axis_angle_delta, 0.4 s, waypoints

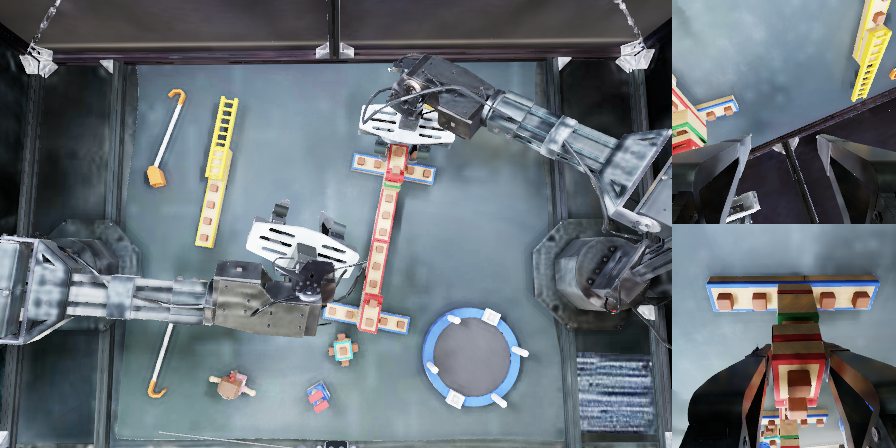R 205 -108 89, -20 3 -98, -17 -99 0, 31. L 93 47 184, 57 9 -82, 28 91 29, 49. Camera 0 -7 853, 11 1 -99, 0 -100 -1

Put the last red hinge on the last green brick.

right position: -0.6 -0.5 -0.5; rotation: -0.91 0.41 -0.04 1.6; gripper: 0.0
left gripper: 5.0
